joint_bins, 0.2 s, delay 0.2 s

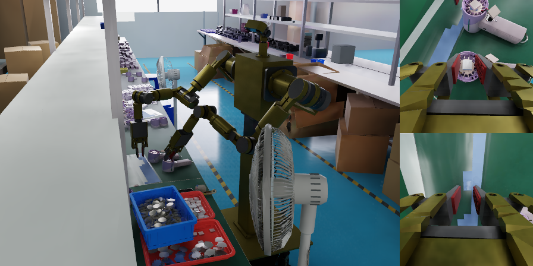R joints -43 94 -126 54 23 -95 -61, 586 -312 34, 1 -1 -100, -100 -3 -1, 23. L joints -115 -112 159 -78 -5 74 -6, 468 -121 79, 33 -46 -83, -91 -40 -14, 27. Camera 949 1676 891, -32 -88 -34, -94 34 0

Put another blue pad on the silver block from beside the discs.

128 128 128 128 128 128 128 77 118 132 119 105 114 163 128 84
